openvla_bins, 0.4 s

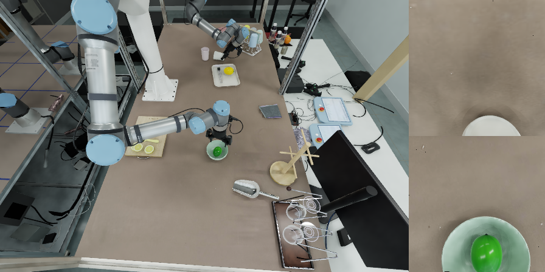R 83 45 1043, 3 56 83, 91 32 -25, 88. L 172 -766 1698, -55 34 76, -24 81 -53, 87. Camera 1009, -3 -56 -83

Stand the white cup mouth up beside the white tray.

128 128 128 128 128 128 255 123 127 129 114 175 97 251
